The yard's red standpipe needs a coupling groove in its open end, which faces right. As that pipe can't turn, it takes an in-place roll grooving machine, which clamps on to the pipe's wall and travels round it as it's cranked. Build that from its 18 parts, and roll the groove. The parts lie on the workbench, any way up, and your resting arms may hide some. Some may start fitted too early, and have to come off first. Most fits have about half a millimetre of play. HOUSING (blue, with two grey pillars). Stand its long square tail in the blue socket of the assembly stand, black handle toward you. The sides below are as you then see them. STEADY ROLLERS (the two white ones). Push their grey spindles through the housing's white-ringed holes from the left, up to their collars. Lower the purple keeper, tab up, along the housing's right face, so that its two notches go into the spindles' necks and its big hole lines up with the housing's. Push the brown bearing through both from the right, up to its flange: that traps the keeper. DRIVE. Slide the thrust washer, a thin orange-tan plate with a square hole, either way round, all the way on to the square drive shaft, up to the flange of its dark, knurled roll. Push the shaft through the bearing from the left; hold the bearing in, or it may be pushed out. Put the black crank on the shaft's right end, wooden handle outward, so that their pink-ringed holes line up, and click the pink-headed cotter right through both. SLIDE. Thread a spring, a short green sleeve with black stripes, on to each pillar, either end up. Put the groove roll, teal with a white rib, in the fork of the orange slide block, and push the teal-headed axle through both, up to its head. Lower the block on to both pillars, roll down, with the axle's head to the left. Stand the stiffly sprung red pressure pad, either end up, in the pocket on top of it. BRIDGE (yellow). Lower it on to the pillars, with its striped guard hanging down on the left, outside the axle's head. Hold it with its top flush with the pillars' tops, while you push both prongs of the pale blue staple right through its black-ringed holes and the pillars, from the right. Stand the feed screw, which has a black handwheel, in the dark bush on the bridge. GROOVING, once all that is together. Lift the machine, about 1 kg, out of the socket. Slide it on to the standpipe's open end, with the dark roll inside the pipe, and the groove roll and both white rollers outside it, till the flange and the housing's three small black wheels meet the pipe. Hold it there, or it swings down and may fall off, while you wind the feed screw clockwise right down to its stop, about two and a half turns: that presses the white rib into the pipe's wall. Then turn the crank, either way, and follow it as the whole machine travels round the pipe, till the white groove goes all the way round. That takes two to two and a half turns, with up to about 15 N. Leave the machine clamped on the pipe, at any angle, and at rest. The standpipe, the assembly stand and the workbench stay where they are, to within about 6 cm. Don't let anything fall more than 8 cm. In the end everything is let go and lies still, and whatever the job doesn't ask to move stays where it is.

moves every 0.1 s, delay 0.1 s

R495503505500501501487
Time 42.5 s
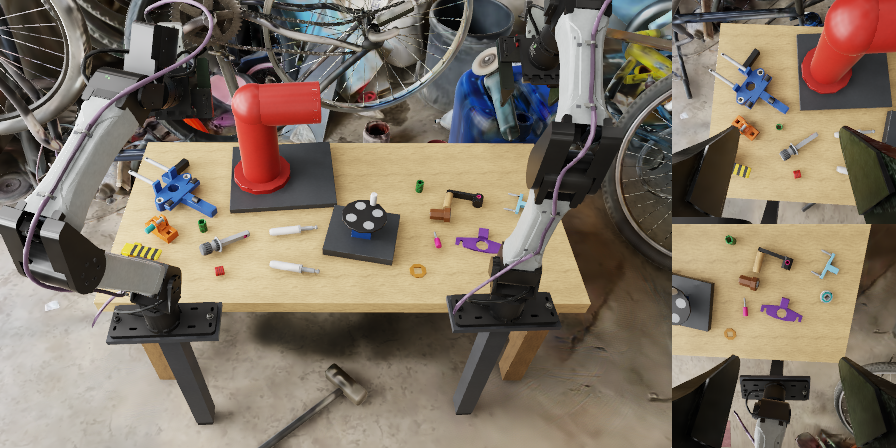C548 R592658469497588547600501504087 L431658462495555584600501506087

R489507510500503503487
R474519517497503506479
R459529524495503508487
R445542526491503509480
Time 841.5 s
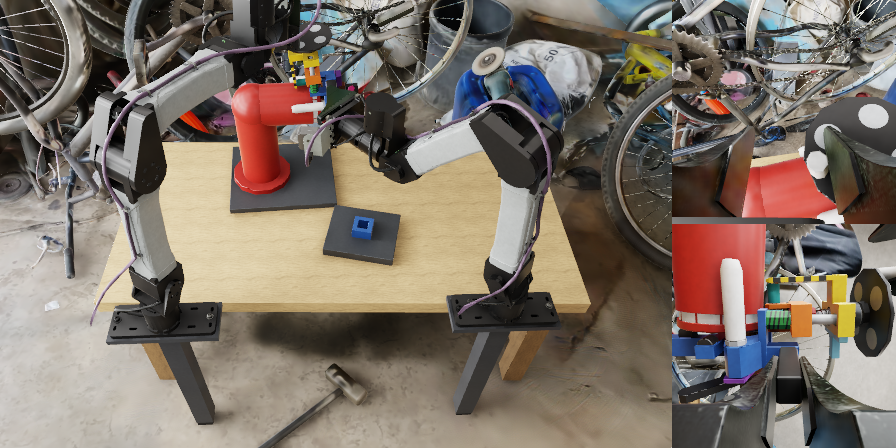C548 R497672493431499573495400494018 L474645513511514598599507487060

R499502498500500506490 L507489496503503497500
R499502498500500506490 L505489498503502497500
R499502498500500505490 L504490500503501497500
R499502498500499505490 L503491500503501497500
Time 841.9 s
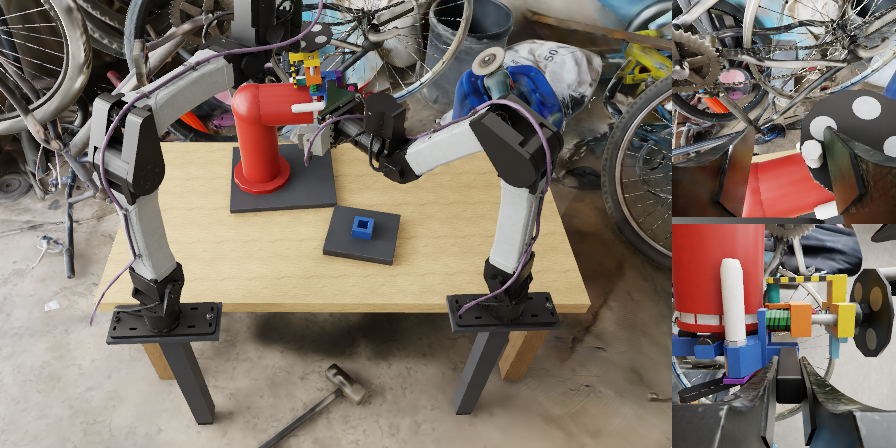C548 R497672493432498573496400494018 L475645512513514598599508486060

R499502498500499505490 L503491500503501497500
R499502498500499505490 L503491500503501497500
R499502498500499505490 L502492501503501497500
R499502498500499505490 L502492501503501497500
R499502497500499505490 L501492501502501497500
R499502497501499504490 L500492501502500497500
R499502497501499504490 L499493501502499498500
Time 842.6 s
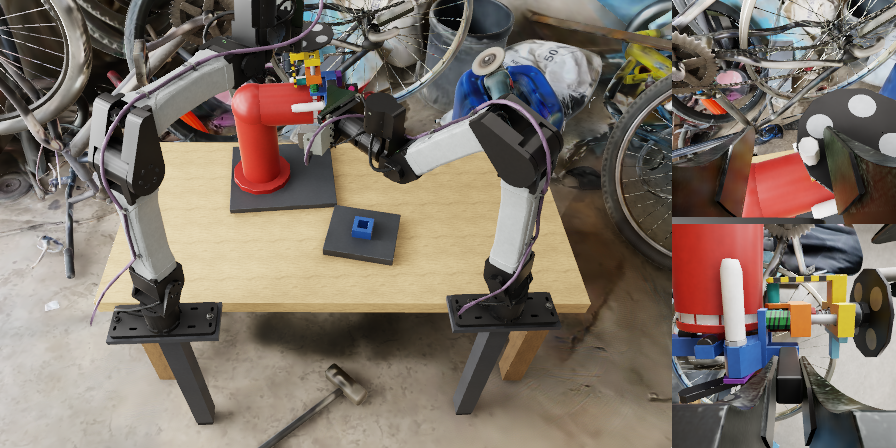C548 R497672493432498573497400494018 L475645511514514598599507485060

R499502497501499504490 L499493501502499498500
R499502497501499504490 L499493501502499498500
R498502497501499504490 L499493501502499498500
R499502497501499504490 L498493501
R499502497501499504490 L498493501
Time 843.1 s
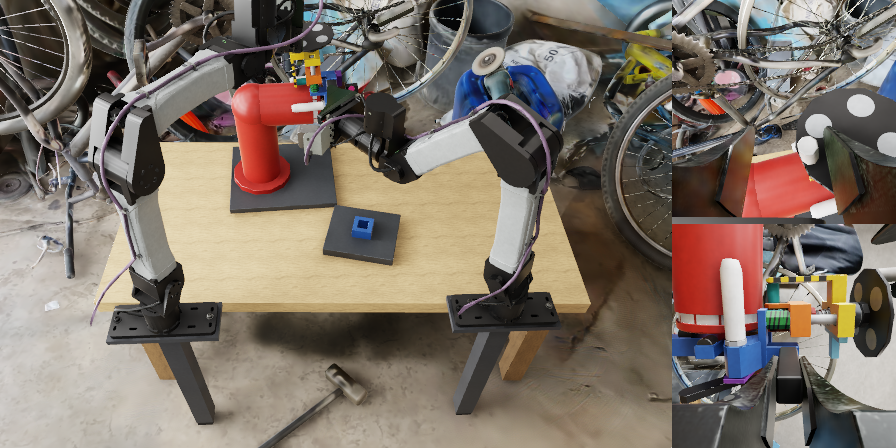C548 R497672493432498573497400495018 L476645511514514598599507485060

R499502497501499504490 L498493501
R498502497501499504490 L498493501
R498502497501499504490 L498494501
R498503497501499504490 L498494501
R499501497501499505490 L500494500502498498500
R499500497501499506490 L501494499502496497500
R499501497501499507490 L502494498502495496500
R500501497501499507490 L501494498502494496500
R499502497501499506490 L500494499502493496500
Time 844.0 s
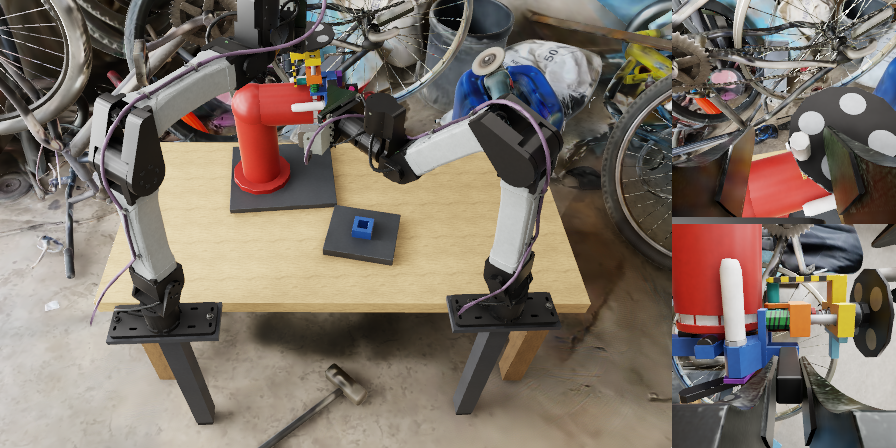C548 R497672493432497573499400495018 L478645510514514598599504485060

R499503497501499505490 L499494499502493496500
R499503497501499505490 L499495500502494497500
R499503497501499505490 L499495501502495498500
R499503497501499505490 L497495502502495498500
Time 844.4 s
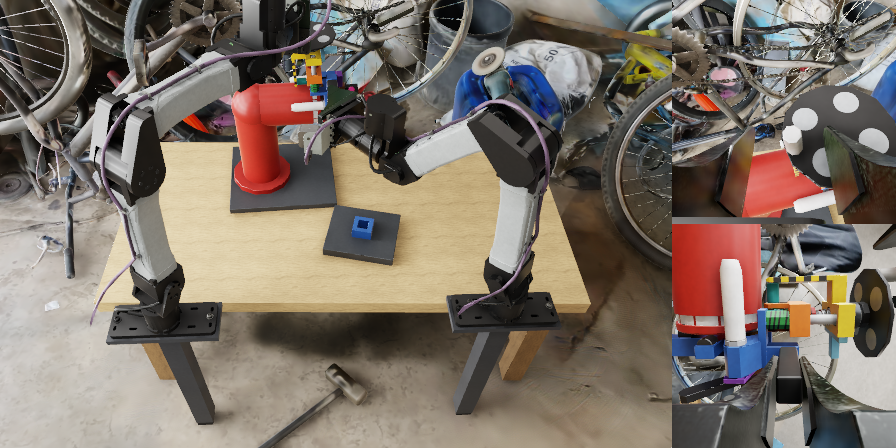C548 R498672493432496573500400495018 L479644509512513598599502488060

R499503497501499504490 L496496503502496499500
R499503497501499504490 L496495503502496499500
R499503497501499504490 L496496503501496499500
R499503498501499504490 L497496503501497499500
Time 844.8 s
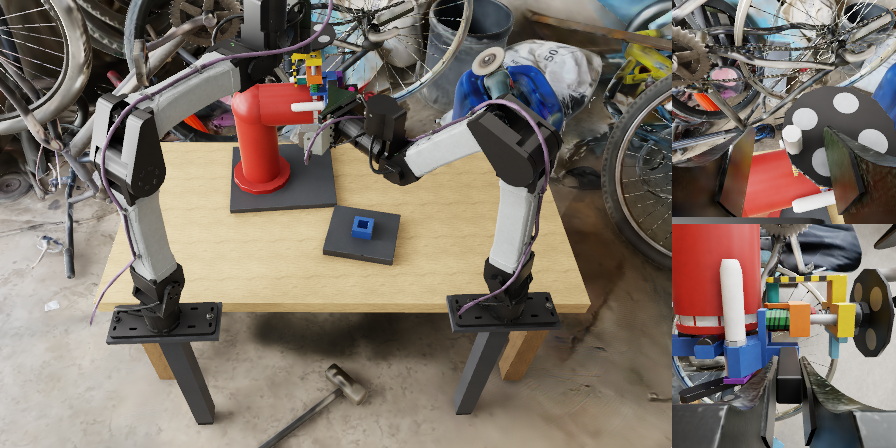C548 R498672493432496573500400495018 L479644509510513599599502489060

R499503497501499504490 L498496503
R499503497500499504490 L499496503
R499503497500499504490 L500497502
R499503497501499504490 L500500502
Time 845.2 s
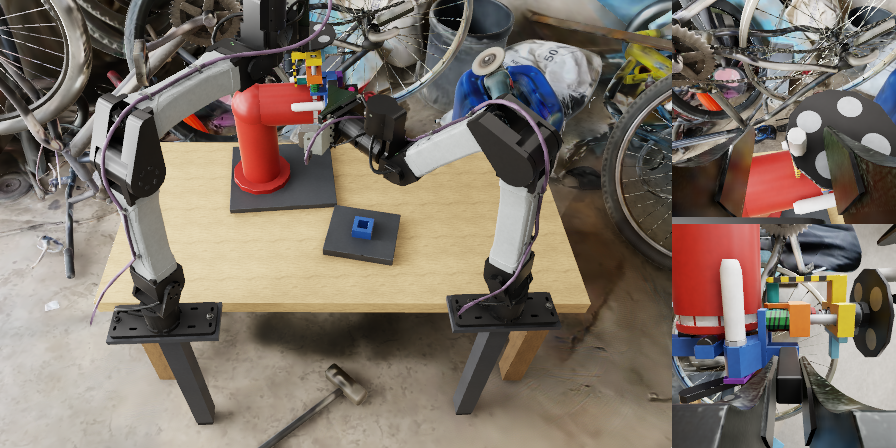C548 R498672493432496573500400495018 L478642509509512599600501491060

R499503497501499504490 L501502502
R499503497501499504490 L501503502
R499503497501499504490 L501503502
R499503497501499504490 L501504501
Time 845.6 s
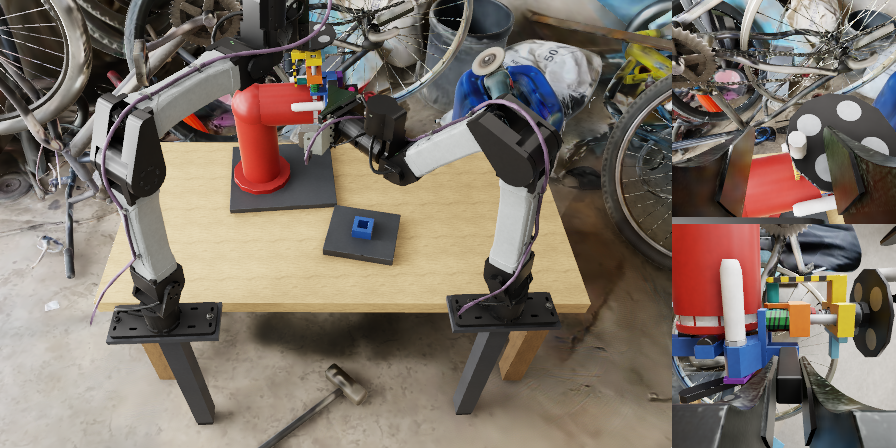C548 R498672493432496573500400495018 L478642509509511599600501491060

R499503497500499504490 L500503501
R499503497500499504490
R499503497501499504490
R499503497501499504490 L501503500
R499503497501499504490 L502503500
R499503498501499504490 L502504500
R499503497500499504490 L501505500499501501500
R499503497500499504490 L501505499499501501460
